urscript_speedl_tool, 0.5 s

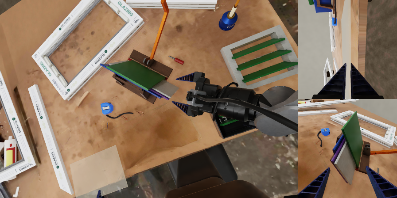R -19 546 72, -88 42 24, 19 -16 97, 82. L -378 663 -382, -13 31 94, 12 95 -29, 11. Camera 692, -22 97 8, 98 22 0

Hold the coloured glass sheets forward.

speedl(in_tool([0.000, 0.000, 0.000, 0.00, 0.00, 0.00]), a=5) # right
rq_move(52) # right
speedl(in_tool([0.001, -0.030, -0.004, 0.06, 0.00, 0.02]), a=5) # left
rq_move(255) # left
